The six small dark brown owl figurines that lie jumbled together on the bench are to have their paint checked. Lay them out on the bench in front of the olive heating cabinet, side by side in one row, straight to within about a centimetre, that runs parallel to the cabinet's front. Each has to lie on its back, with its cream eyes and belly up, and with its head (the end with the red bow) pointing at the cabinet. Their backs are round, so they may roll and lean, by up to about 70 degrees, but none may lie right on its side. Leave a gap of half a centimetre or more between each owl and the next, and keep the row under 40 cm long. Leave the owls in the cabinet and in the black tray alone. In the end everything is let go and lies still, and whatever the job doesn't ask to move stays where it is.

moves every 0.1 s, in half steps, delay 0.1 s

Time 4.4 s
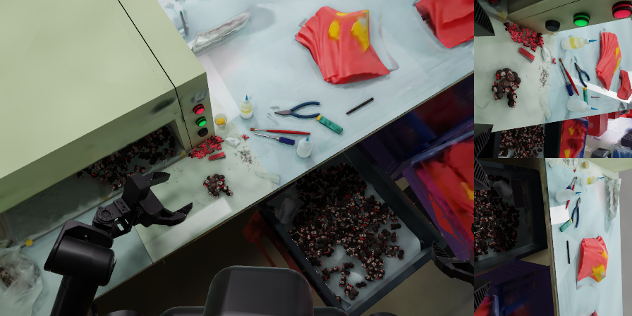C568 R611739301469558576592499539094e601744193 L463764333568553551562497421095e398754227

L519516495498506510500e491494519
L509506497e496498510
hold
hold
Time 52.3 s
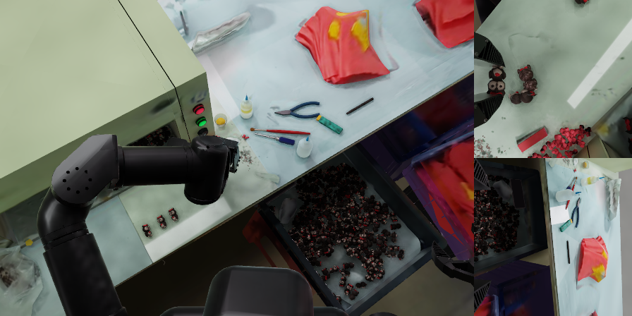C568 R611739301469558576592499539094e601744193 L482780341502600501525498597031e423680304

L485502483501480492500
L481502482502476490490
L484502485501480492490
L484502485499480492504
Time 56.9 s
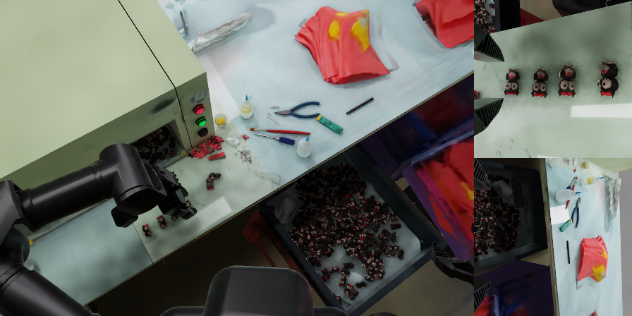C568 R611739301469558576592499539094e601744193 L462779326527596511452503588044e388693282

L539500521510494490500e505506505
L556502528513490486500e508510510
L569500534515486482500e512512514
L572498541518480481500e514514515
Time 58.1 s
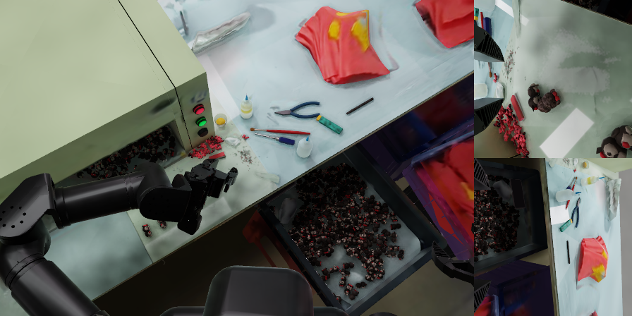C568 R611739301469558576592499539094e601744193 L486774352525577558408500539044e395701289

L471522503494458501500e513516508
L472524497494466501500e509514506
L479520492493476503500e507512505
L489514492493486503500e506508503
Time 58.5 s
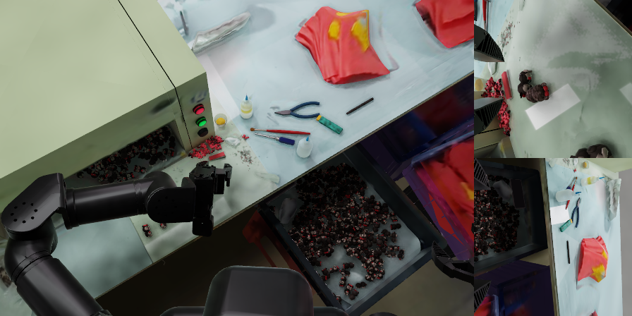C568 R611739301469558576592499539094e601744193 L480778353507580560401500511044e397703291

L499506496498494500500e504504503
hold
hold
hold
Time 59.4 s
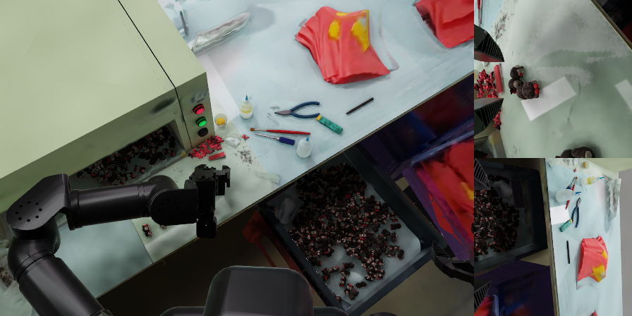C568 R611739301469558576592499539094e601744193 L478781352503580559400500505044e398705291

L500526500
L500518498
L500512498
L502508500
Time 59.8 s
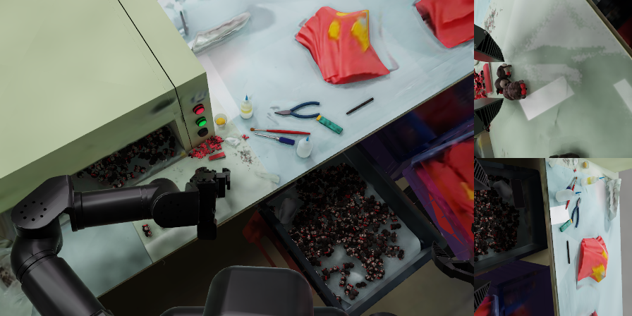C568 R611739301469558576592499539094e601744193 L478784352503581559400500505044e399707291

L501506496
L501504492
L501504494498500500480
L498502498498498500480
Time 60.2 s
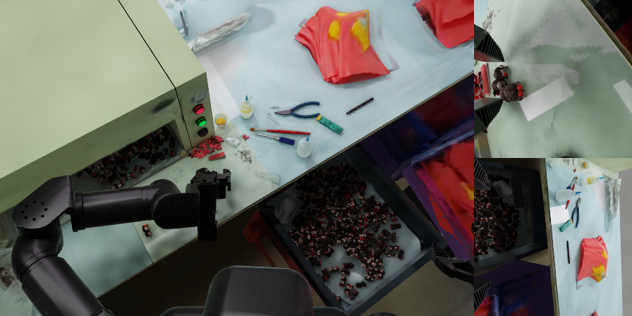C568 R611739301469558576592499539094e601744193 L479785352503581559400500505042e399708291

L498502500500498500484
L500502500500500500493
L500502498500500500493
L500500498500500500493
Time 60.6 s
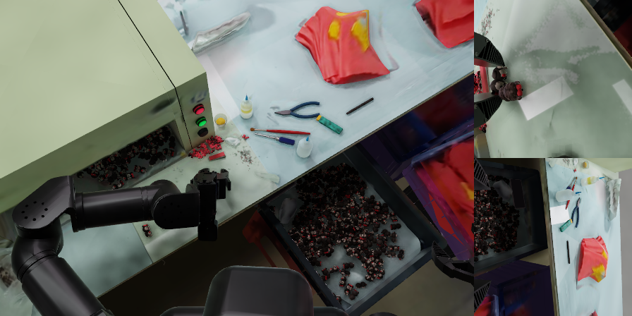C568 R611739301469558576592499539094e601744193 L479785352503581559400500505031e399707291

L500488500
L500476500
L500466502
L499466504
L499466504
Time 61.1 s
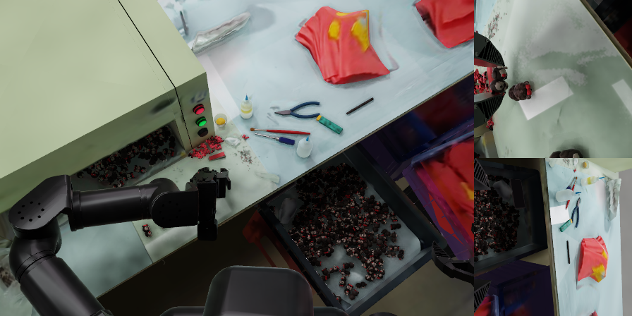C568 R611739301469558576592499539094e601744193 L479782351503581558400500505031e398706291

L499476504
L500486502
L500496500
L500496502
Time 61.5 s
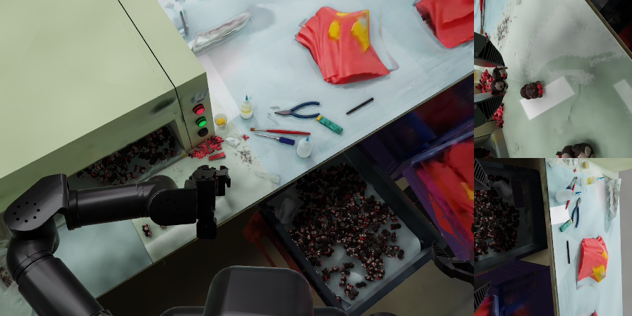C568 R611739301469558576592499539094e601744193 L478778351503581559400500505031e398704291

L500496502
hold
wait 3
L495502491492510509490
L493504484483520515490
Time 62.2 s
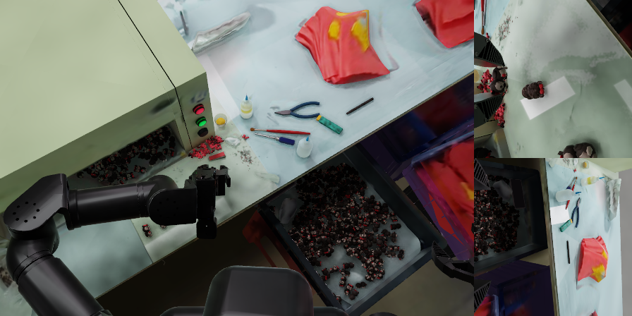C568 R611739301469558576592499539094e601744193 L478778351503582558400499506031e398703291

L492500486483524517490
L492500488483524517490
L492502486481524517490
L490502486483524517490
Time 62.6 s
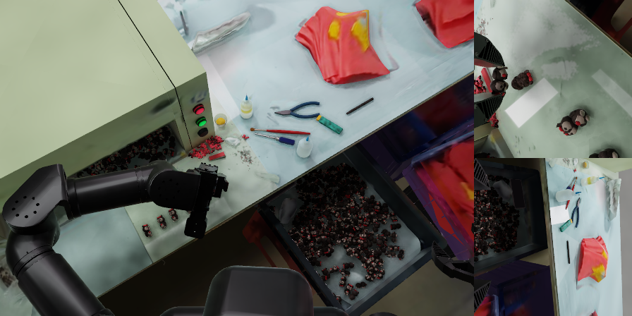C568 R611739301469558576592499539094e601744193 L477779346501589545403489524031e400698294

L490502486483526515490
L491502484481526513490
L490502488481524513490
L490502486481526513490
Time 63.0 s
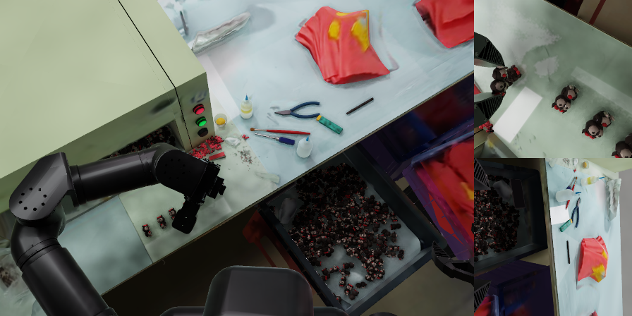C568 R611739301469558576592499539094e601744193 L475779342499595533411484543031e405693297

L491502484480528511490
L491502484480526509490
L490502486480526509490
L490502486480526509490
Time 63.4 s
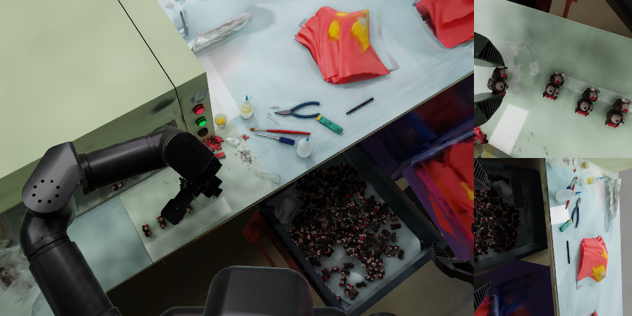C568 R611739301469558576592499539094e601744193 L473780338498598518423486562031e412689301

L490500486481526507490
L491500484481528507490
L493502483481528505490
L495504481479526504490
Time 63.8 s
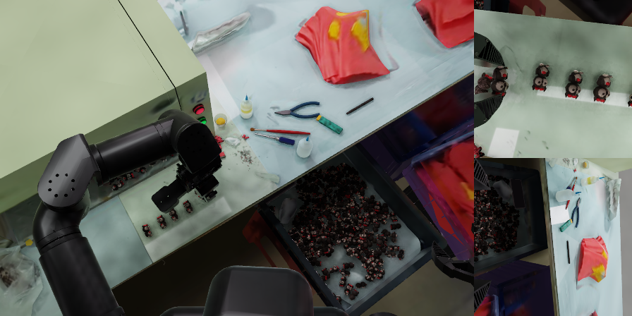C568 R611739301469558576592499539094e601744193 L470780335495600505438493578031e418688303

L497512483487514502490e519490505
L500520486e504480501
L491514494
L494516497
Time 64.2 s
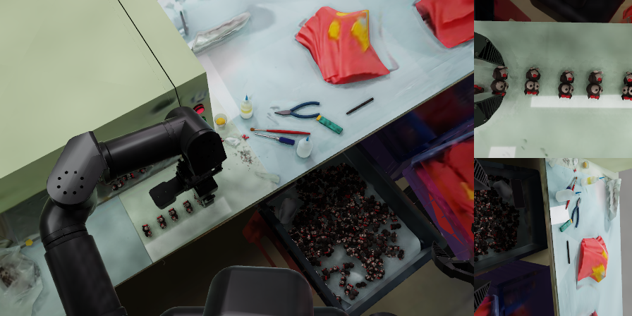C568 R611739301469558576592499539094e601744193 L470782332494600498445498584031e421688304

L498520498
L497524493e506486501
L497516495e508476499
L496506501
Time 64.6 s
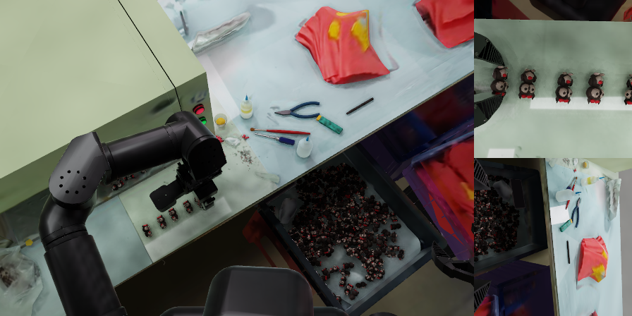C568 R611739301469558576592499539094e601744193 L470786331494600498445499583031e421687304

L498506502
L500506500500500500514
L500504498498500500514
L500504498498500500511
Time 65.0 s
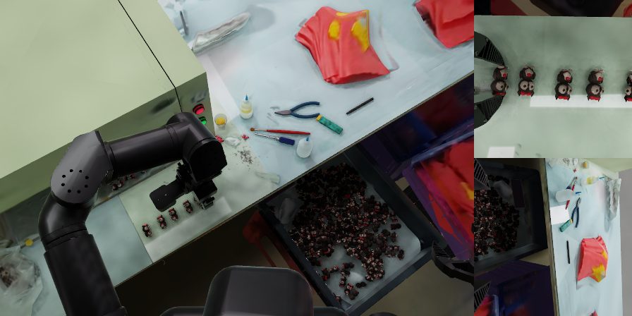C568 R611739301469558576592499539094e601744193 L469786331494600499445498583036e422686304

L500504500500500500505
Le506492501
Le506492501
hold
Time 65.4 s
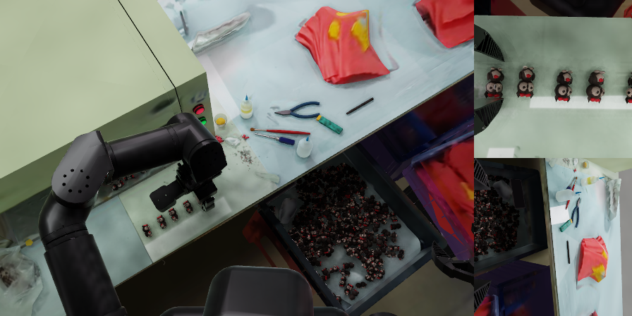C568 R611739301469558576592499539094e601744193 L469787331494600498445498583044e422685304

hold
L500488500
L500476500
L500472502
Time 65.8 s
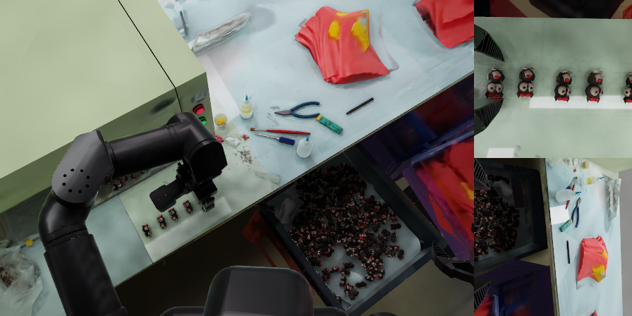C568 R611739301469558576592499539094e601744193 L469786331494600498445498584044e422684304

L500472502
L498470502e507460495
L500478502e511462496
L497490504
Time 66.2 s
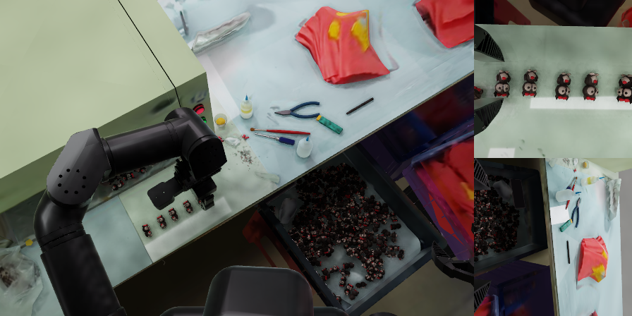C568 R611739301469558576592499539094e601744193 L469780331494600498445499583044e422680304

hold
hold
hold
hold
hold
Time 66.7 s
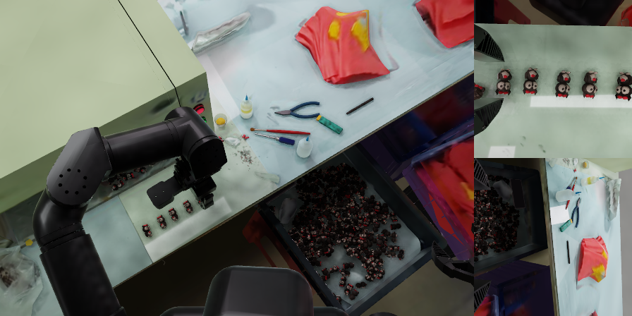C568 R611739301469558576592499539094e601744193 L469780331494600498445498583044e423678303

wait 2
L501502506e502496500
L505506519505504497500e502490498
L507510540510510492500e499482496
L508510546511518486500e495476491
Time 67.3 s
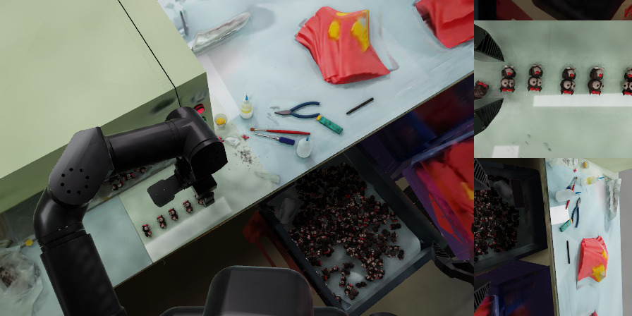C568 R611739301469558576592499539094e601744193 L470781334496600500447498585044e423676303

L510506546511526486500e496470489
L508502538508532487500e496468489
L506498525504536489500e496470487
L501496508499536492500e496472489
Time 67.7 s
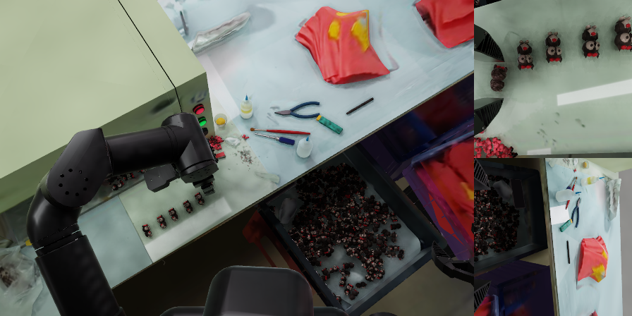C568 R611739301469558576592499539094e601744193 L473782343508599506465497594044e423671301

L496494497497532495500e498478489
L495496495496520499500e499486494
L496498497498508500500e500496498
hold
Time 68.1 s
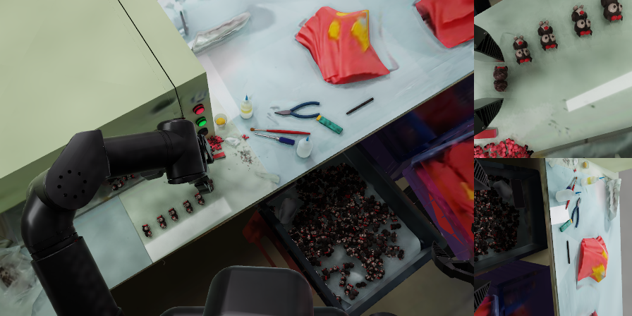C568 R611739301469558576592499539094e601744193 L473781343512599502483500599044e422667300

hold
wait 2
L496508499500496500500
L496514499500492500500
L498522498
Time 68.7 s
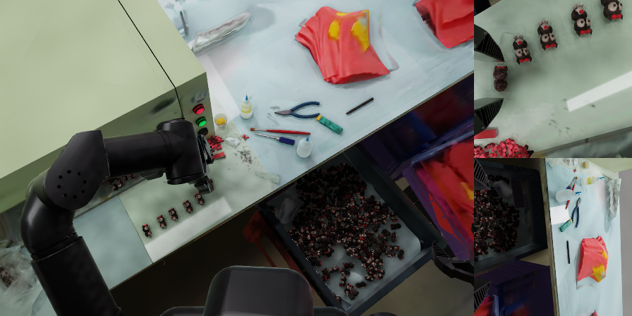C568 R611739301469558576592499539094e601744193 L473781342512599502482500598044e422667300

L500524500
L500524498
L500518500
L500512500
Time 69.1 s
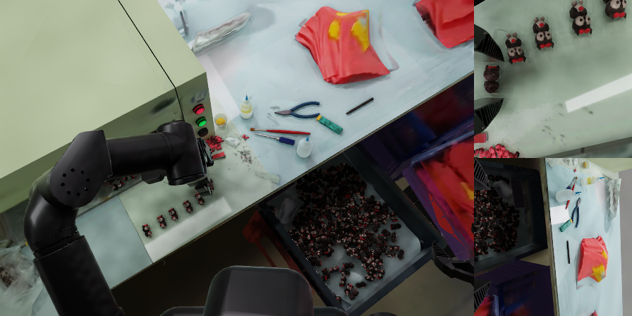C568 R611739301469558576592499539094e601744193 L473785342513599502480500598044e422670301

L500510500
L500506500500500500480
L500504500500500500480
L502502500500500500484
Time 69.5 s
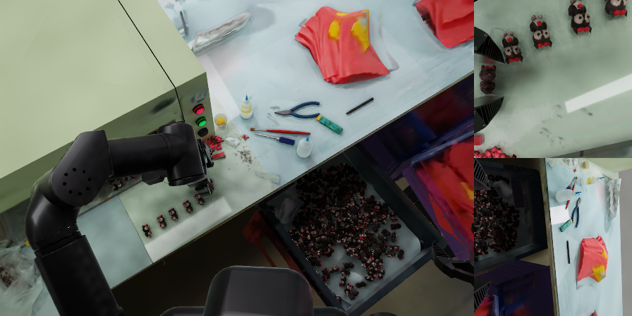C568 R611739301469558576592499539094e601744193 L473787342513599502480500598036e422671301

L500502500500500502493
L500502500500500502493
L500502500500500500493
L500490500
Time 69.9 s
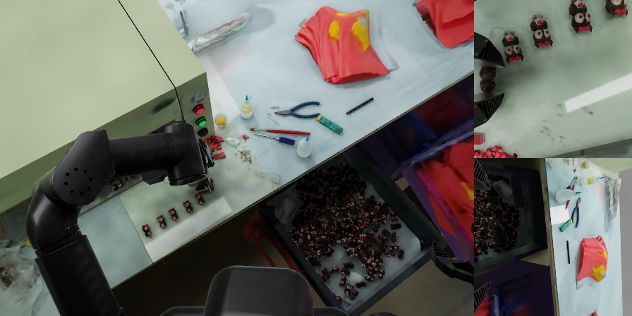C568 R611739301469558576592499539094e601744193 L473787342512599502480500598031e423670301

L500478500
L500468500
L502466502
L502466502
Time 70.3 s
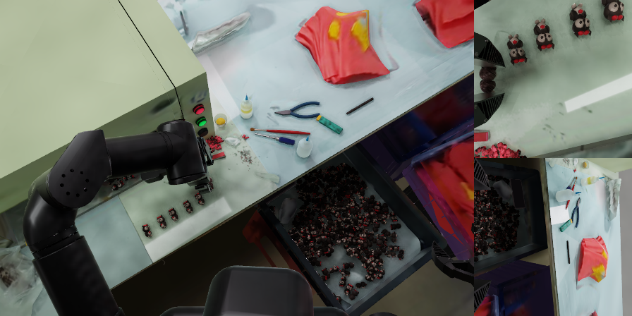C568 R611739301469558576592499539094e601744193 L473783342512599502480500598031e422668300

L502474502
L502486500
L500494498
hold
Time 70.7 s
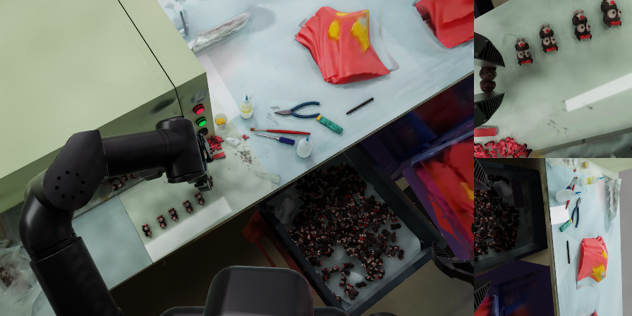C568 R611739301469558576592499539094e601744193 L473779342512599502480500598031e422666299

hold
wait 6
L500500500502486498490
L502500500505470497490
L502502500503466494504
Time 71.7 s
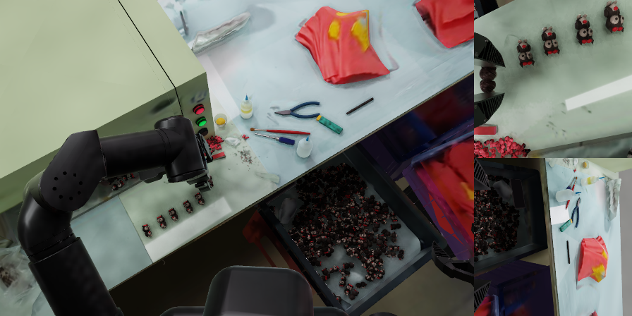C568 R611739301469558576592499539094e601744193 L473779342513599504473499596031e421666299

L502502500503466492500
L500502500503464492490
L500502498503466492490
L500502498501466492504
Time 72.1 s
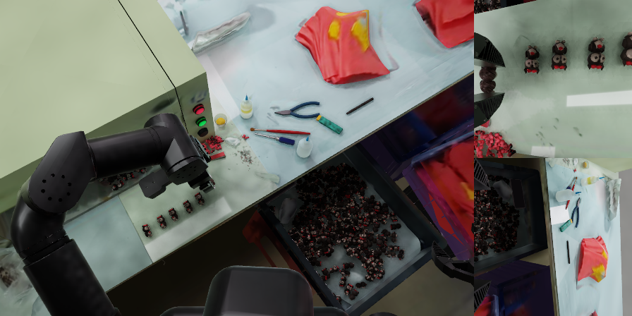C568 R611739301469558576592499539094e601744193 L473779342516598511449499586031e417668298

L502502498501466492500
L502504500501466492490
L501504496502466490490
L499504496502466490504
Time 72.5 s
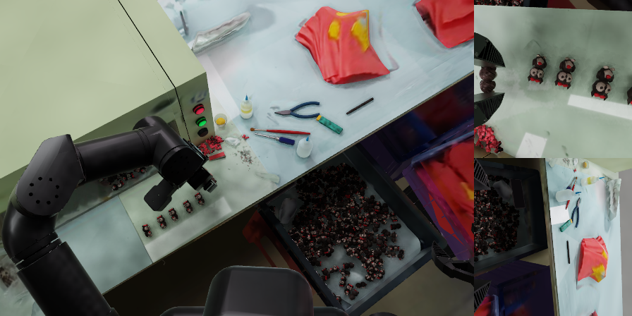C568 R611739301469558576592499539094e601744193 L474778342518597517429501571031e412670296

L499504496500466490500
L499506496500466488490
L499506496500466488490
L499506494498468487504
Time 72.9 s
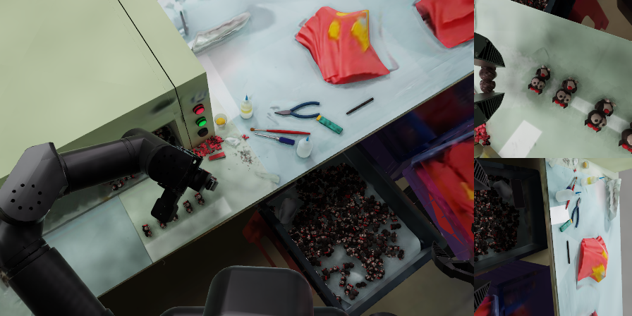C568 R611739301469558576592499539094e601744193 L474778342522595523414507551031e405673293

L501504494498468487500
L499504494498468487500
L501506494497470485490
L501506494497470485490
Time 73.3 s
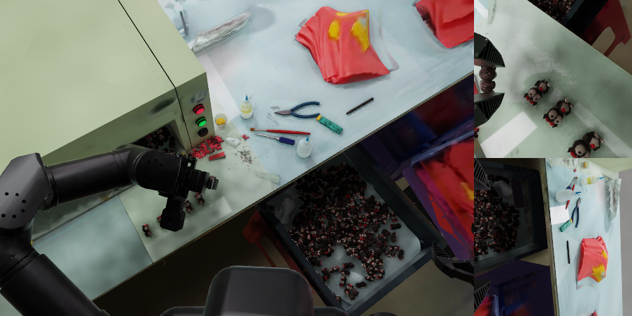C568 R611739301469558576592499539094e601744193 L475778342525593528406517529031e398677289

L499504496497468485504
L501504494497468483500
L501504494497468483500
L501504492495470483500
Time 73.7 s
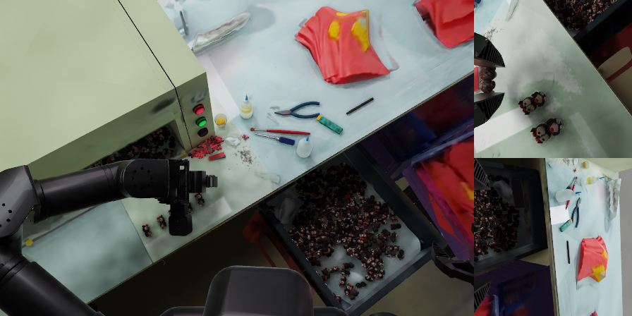C568 R611739301469558576592499539094e601744193 L475778342529590532404528507031e392681285

L503502494493470481500
L503504494493470481500
L503504494495472483500
L503504494493472481500
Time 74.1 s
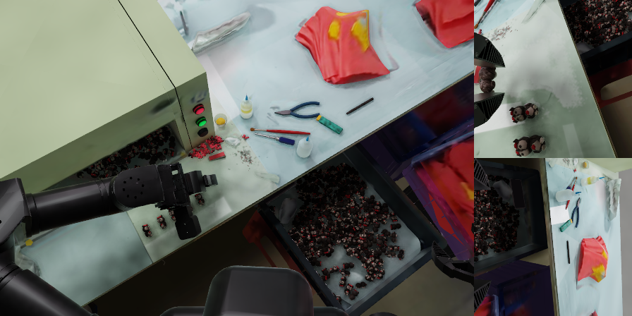C568 R611739301469558576592499539094e601744193 L475778341533587536410541485031e388686281

L503502494492472478500
L501504494492472478500
L501502494492472478500
L501504494491472480500
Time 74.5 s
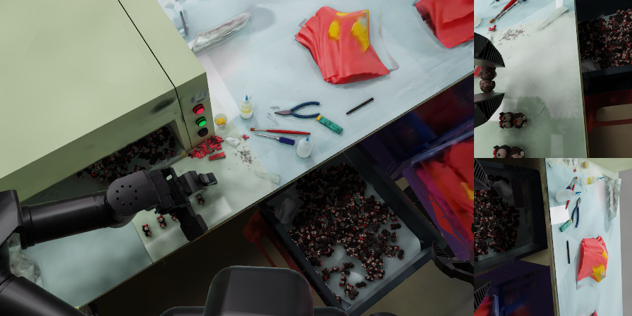C568 R611739301469558576592499539094e601744193 L475778341539583539422553465031e384690277

L503504496491474480500
L503504494490476478500
L501504496490474478500
L501502496490474478500
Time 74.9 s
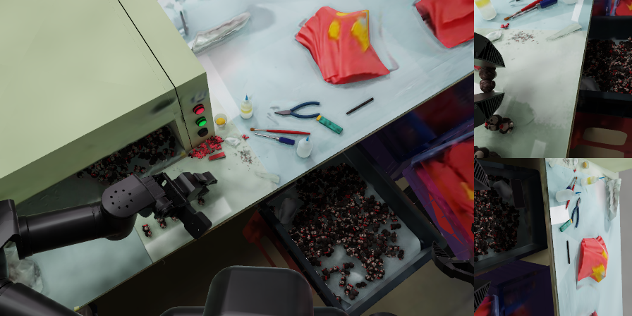C568 R611739301469558576592499539094e601744193 L476778341544580542440561448031e382694273

L503502494488476478500
L501500496488476478500
L501500496488476476500
L501500496486476475500
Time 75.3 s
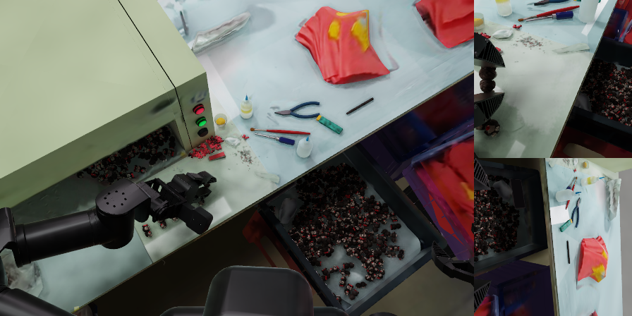C568 R611739301469558576592499539094e601744193 L476777340550575544462564434031e380697270

L501502496486478477500
L500500498488480478500
L500502498486480477500
L498502498484478477500
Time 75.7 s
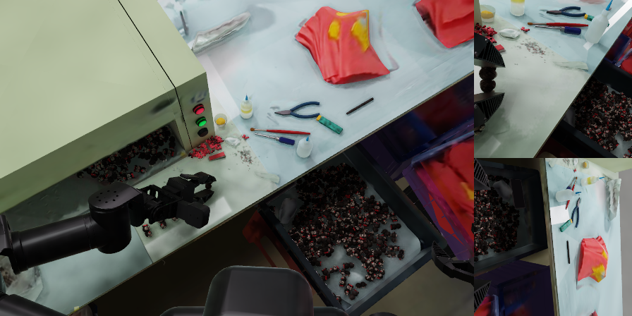C568 R611739301469558576592499539094e601744193 L477777340556570545484562423031e378699267

L500502500484478475500
L500502498484478475500
L498504498484480477500
L498504498484482477500
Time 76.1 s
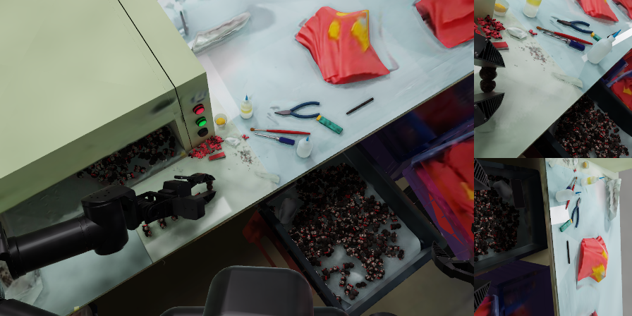C568 R611739301469558576592499539094e601744193 L478776339561565546507553416031e377701264

L496506499482482475500
L498506500482482475500
L498506500482482476500
L498506498482484476500
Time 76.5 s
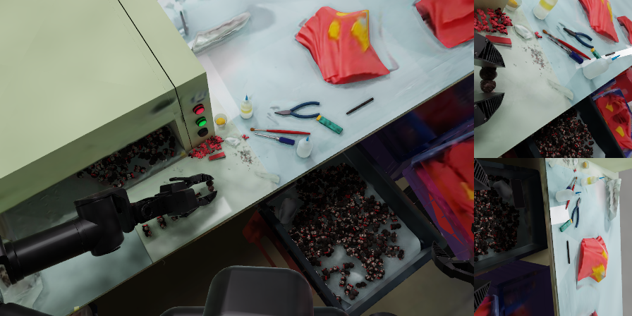C568 R611739301469558576592499539094e601744193 L478776339567558546527539412031e376703262

L496508499482484476500
L496510499480484476500
L498510498480484476500
L498508498480486476500
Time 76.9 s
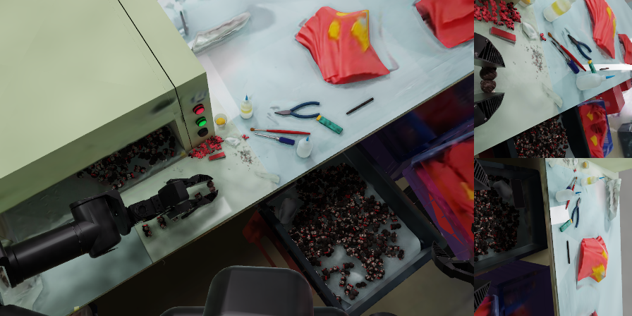C568 R611739301469558576592499539094e601744193 L478776339571552547543521412031e376704261

L499508496480486476500
L499516494488492486500
L502522490
L504522490
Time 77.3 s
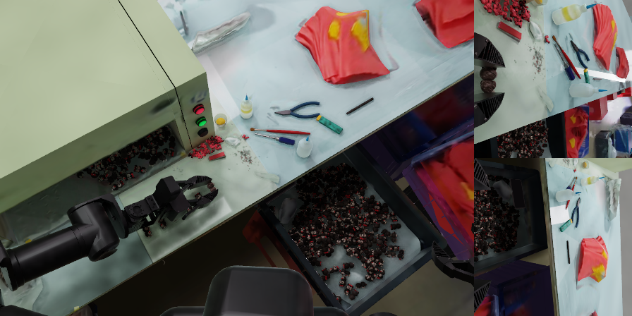C568 R611739301469558576592499539094e601744193 L478777338574547547551506414031e376706260

L504516490
L501516494
L503516496
L503518496
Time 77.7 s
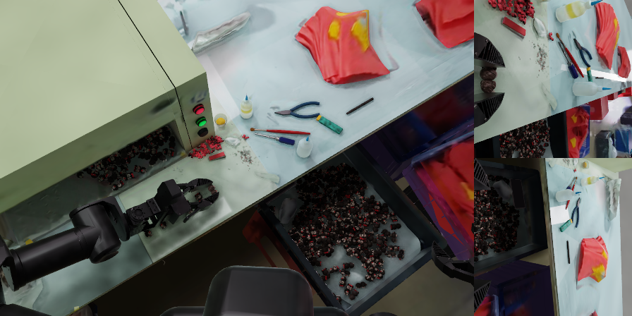C568 R611739301469558576592499539094e601744193 L479780337575547547551505414031e376707261

L501516496
L501516496
L501514496
L501514496
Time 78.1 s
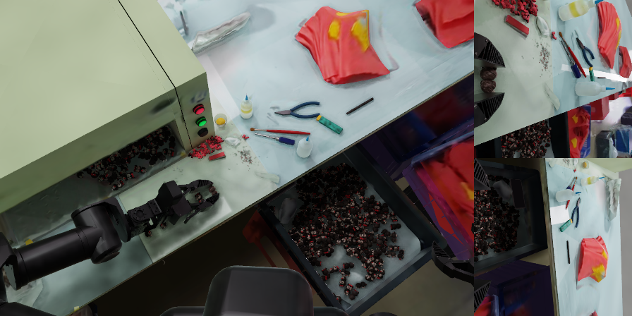C568 R611739301469558576592499539094e601744193 L479782337575547547551505414031e377708262

L500512498
L500510498498500502514
L500506498498500502514
L500504498500500500511
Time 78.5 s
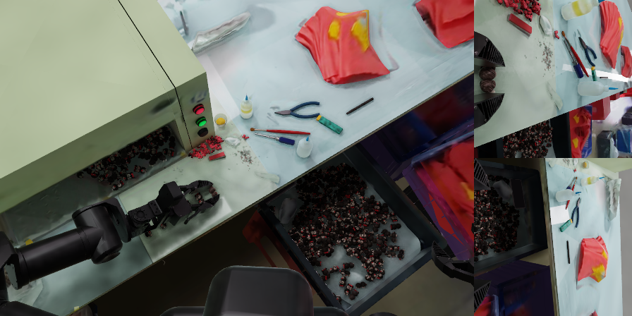C568 R611739301469558576592499539094e601744193 L479783337574548547551505414036e377708262

L502502498500500500505
L503504496
L501504496
hold
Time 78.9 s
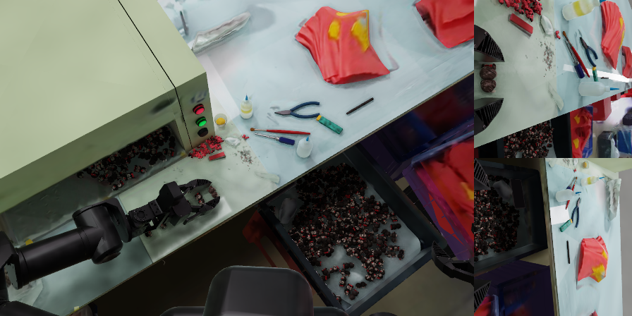C568 R611739301469558576592499539094e601744193 L479784337574548547551505414044e377708262

hold
L500500500494500513500
L502498500485500526500
L505488505485502530500
L507488507487502530500
